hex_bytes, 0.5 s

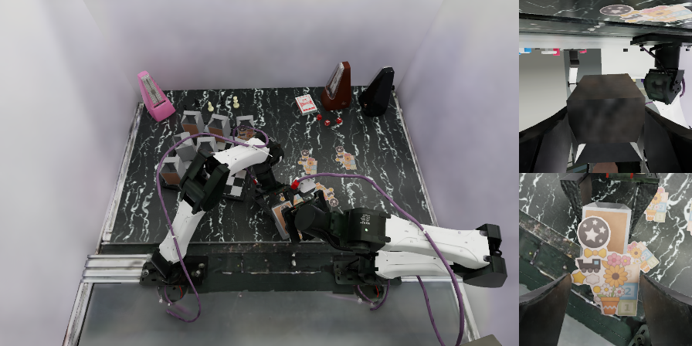R 82 766 268, -43 69 59, 86 9 51, 72. L 43 860 323, 34 62 -71, 91 -1 42, 62. Camera 956, -3 88 48, 100 3 0

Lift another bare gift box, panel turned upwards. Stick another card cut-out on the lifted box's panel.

8BB7D791473278F8323AB800800800800800800577
